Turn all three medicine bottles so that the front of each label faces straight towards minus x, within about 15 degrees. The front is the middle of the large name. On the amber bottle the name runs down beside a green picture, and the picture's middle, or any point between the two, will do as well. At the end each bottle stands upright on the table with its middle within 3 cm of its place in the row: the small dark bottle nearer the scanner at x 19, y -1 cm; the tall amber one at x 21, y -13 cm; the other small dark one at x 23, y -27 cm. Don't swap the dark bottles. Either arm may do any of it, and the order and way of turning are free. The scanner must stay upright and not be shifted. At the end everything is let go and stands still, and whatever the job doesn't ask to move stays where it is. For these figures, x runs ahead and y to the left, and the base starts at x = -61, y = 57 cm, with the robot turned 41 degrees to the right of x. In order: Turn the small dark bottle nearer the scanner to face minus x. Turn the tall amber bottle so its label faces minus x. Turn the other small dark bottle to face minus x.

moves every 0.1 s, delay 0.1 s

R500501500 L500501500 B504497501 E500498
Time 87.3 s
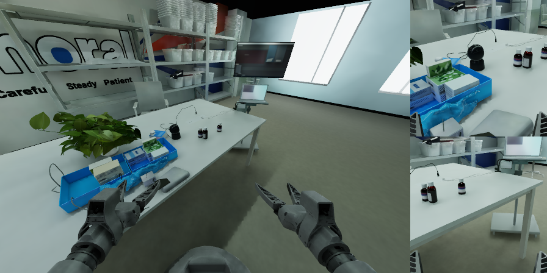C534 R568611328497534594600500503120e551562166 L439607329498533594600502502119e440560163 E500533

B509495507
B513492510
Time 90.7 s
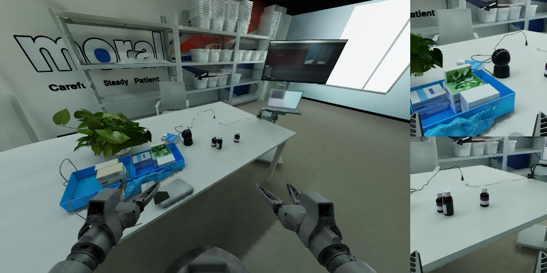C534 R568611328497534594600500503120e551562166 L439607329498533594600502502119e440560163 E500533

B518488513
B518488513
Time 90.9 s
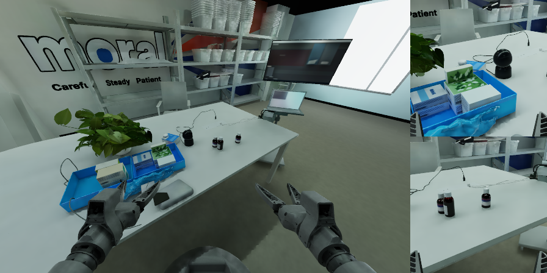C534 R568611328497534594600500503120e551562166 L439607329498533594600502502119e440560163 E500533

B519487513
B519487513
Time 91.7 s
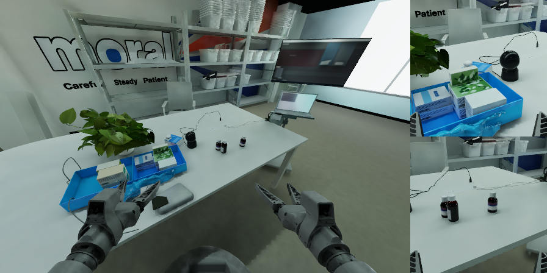C534 R568611328497534594600500503120e551562166 L439607329498533594600502502119e440560163 E500533

B518488513
B518488513
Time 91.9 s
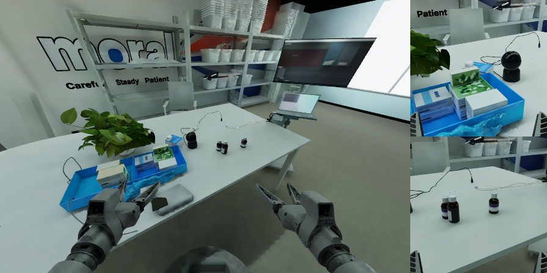C534 R568611328497534594600500503120e551562166 L439607329498533594600502502119e440560163 E500533

B518487513
B518487513
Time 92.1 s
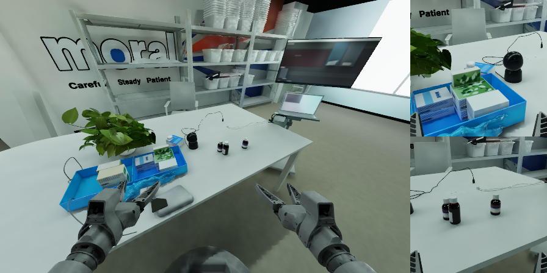C534 R568611328497534594600500503120e551562166 L439607329498533594600502502119e440560163 E500533

B519487513
B519488513
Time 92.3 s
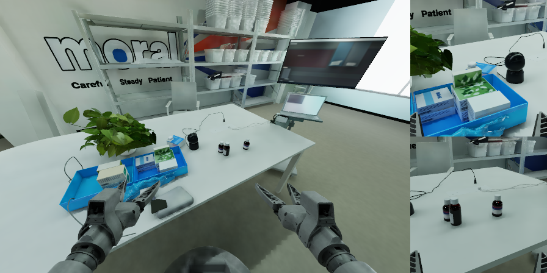C534 R568611328497534594600500503120e551562166 L439607329498533594600502502119e440560163 E500533

B519488513
B518488513
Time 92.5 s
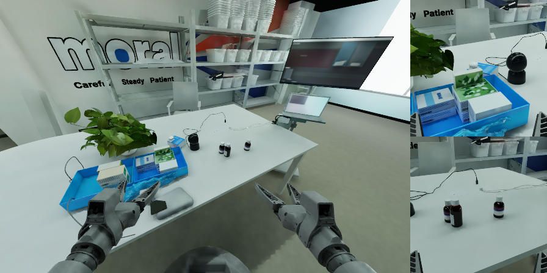C534 R568611328497534594600500503120e551562166 L439607329498533594600502502119e440560163 E500533

B518488513
B518488513
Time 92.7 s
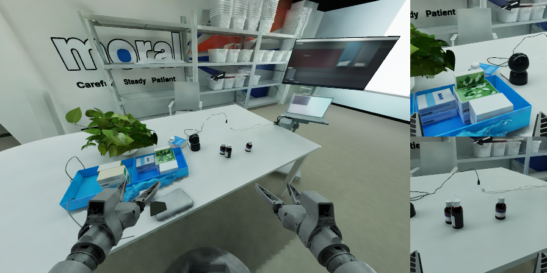C534 R568611328497534594600500503120e551562166 L439607329498533594600502502119e440560163 E500533

B518488513
B518487513
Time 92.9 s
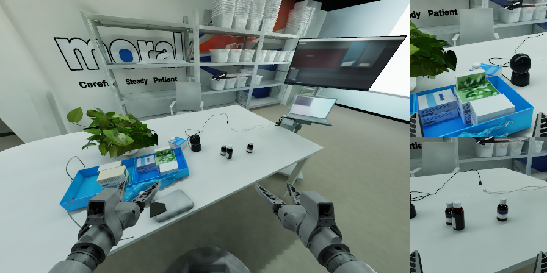C534 R568611328497534594600500503120e551562166 L439607329498533594600502502119e440560163 E500533

B518487513
B518487513
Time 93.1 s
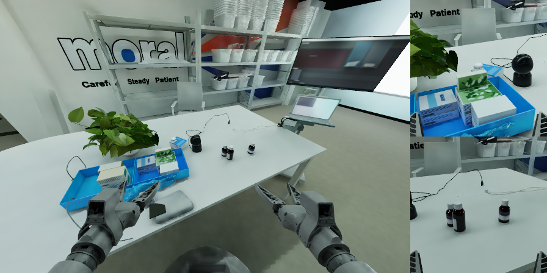C534 R568611328497534594600500503120e551562166 L439607329498533594600502502119e440560163 E500533

B518488513
B518488512
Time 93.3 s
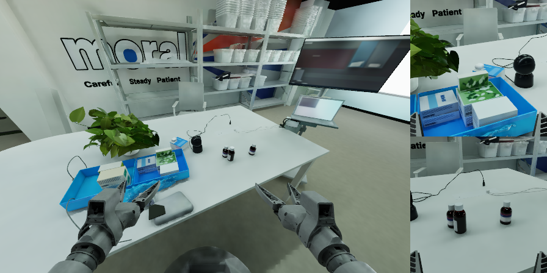C534 R568611328497534594600500503120e551562166 L439607329498533594600502502119e440560163 E500533

B518488513
B518488513
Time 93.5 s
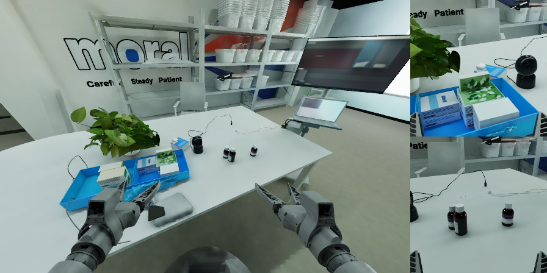C534 R568611328497534594600500503120e551562166 L439607329498533594600502502119e440560163 E500533

B518487513
B518487513
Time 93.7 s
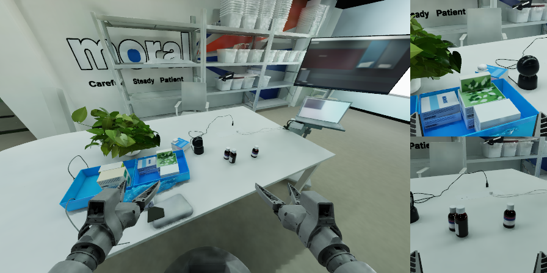C534 R568611328497534594600500503120e551562166 L439607329498533594600502502119e440560163 E500533

B518487513
B518488513
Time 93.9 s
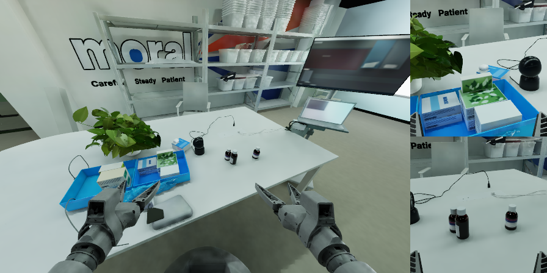C534 R568611328497534594600500503120e551562166 L439607329498533594600502502119e440560163 E500533

B518488513
B518488513
